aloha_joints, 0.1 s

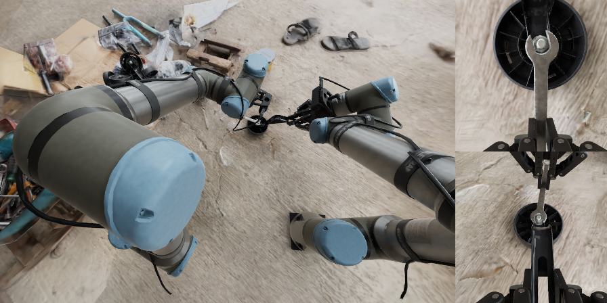R joints -84 -97 -132 -31 127 -72, 440 -231 118, 9 63 -77, 99 -15 0, 25. L joints -114 -114 -104 -53 96 84, 487 -21 62, 1 8 -100, -95 30 2, 13. Camera 76 -2 770, 31 5 -95, 6 -100 -3
[-1.985, -1.986, -1.807, -0.930, 1.673, 1.463, 0.15, -1.461, -1.687, -2.304, -0.542, 2.222, -1.258, 0.29]

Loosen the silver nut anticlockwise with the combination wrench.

[-1.993, -1.957, -1.851, -0.921, 1.678, 1.255, 0.01, -1.461, -1.687, -2.304, -0.542, 2.222, -1.258, 0.00]
